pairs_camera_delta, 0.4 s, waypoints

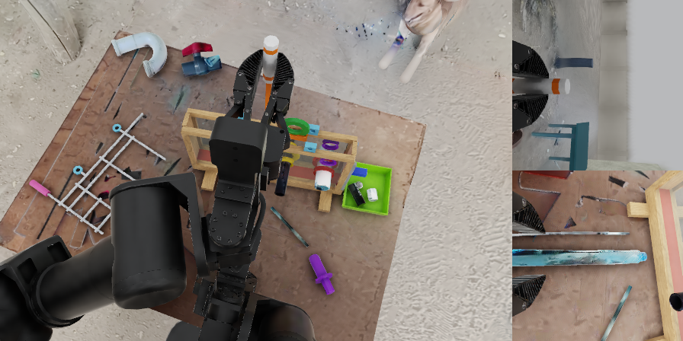R -52 187 783, -2 -5 100, 96 27 4, 48. L 17 -140 564, 20 -89 41, 98 18 -8, 18. Camera 845, 0 -39 -92

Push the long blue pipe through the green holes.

R: position x=+1 y=+12 z=+28 rotation rx=-0.4 ry=+0.3 rz=-0.1 grip=-13 | L: position x=-57 y=+3 z=+37 rotation rx=-0.1 ry=-0.1 rz=+0.1 grip=-18
